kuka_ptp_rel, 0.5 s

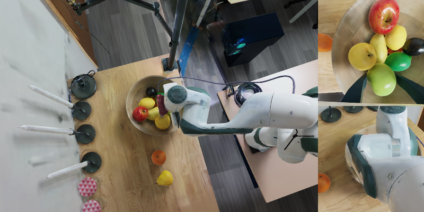R joints -29 4 -4 -122 -2 127 21, 464 -299 90, -1 1 -100, -14 -99 -1, 79. Camera 580 -165 1107, -6 -17 -98, -95 32 0

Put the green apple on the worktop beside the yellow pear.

PTP_REL {A1 2.09, A2 -6.71, A3 1.95, A4 3.88, A5 -0.21, A6 -10.76, A7 3.85}
GRIP(74.0)
